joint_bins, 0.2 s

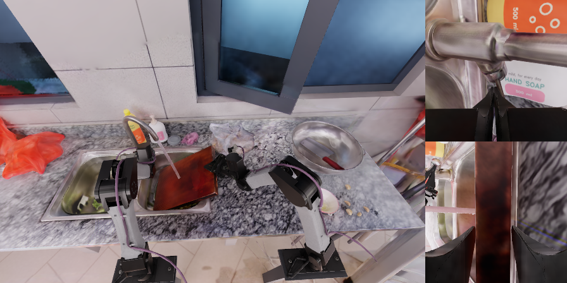R joints 38 126 63 39 -3 63, 415 64 34, 69 61 -39, 2 -56 -83, 43. L joints 5 121 60 34 -21 -87, 540 387 47, 80 44 -41, 46 -1 89, 0. Camera -88 65 802, 66 -3 -75, -5 -100 -1

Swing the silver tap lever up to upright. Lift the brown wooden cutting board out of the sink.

128 128 128 128 130 129 0 130 132 136 125 130 129 0
